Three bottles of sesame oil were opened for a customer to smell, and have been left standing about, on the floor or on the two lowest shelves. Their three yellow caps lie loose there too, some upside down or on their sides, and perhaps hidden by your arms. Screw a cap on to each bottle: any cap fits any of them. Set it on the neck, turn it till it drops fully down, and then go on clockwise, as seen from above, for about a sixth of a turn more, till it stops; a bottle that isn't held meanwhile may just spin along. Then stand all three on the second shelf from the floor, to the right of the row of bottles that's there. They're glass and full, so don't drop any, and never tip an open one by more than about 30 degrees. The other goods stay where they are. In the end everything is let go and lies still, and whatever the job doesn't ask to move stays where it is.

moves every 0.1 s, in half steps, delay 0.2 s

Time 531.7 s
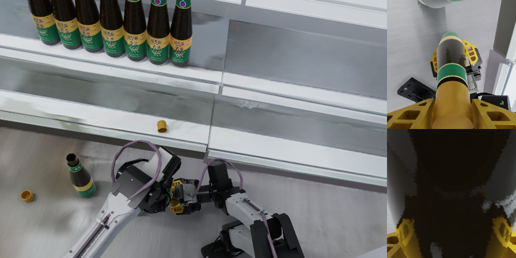C557 R503758349408538497486475596059 L503718331517594530515467593033

R498494500 L505526503514586532490
R498494500 L505524503519606537490
R498494500 L505526503520618543490
R498494500 L505524503522626545490
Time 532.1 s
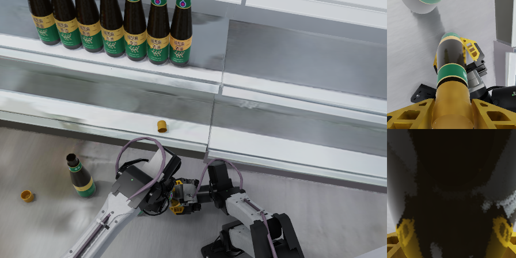C557 R503758349408538497487474596059 L502718331517594530541465584033

R498494500 L505524503522628545490
R498494500 L505524503522630547490
R498494500 L505526503522632547490
R498496500 L505524503522632547490
